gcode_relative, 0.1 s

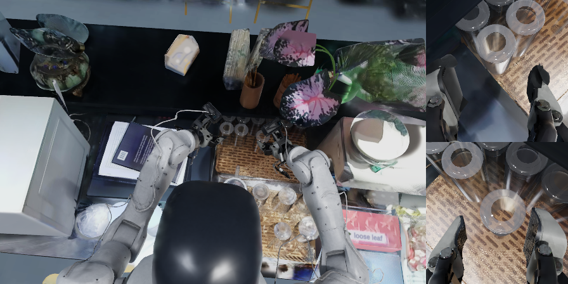R 581 -188 143, 64 51 -57, 63 -78 1, 62. L 585 -5 159, 58 -56 -59, -69 -72 0, 66. Camera 14 -16 1276, 43 2 -90, 8 -100 2

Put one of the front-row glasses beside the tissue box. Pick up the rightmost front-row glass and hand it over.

T1 G91 G1 X-0.1 Y-2.8 Z-5.1 A-0.2 B0.2 C-1.4 S73.1
T2 G91 G1 X5.5 Y-5.4 Z-5.1 A-0.4 B-0.4 C-0.4 S66.0
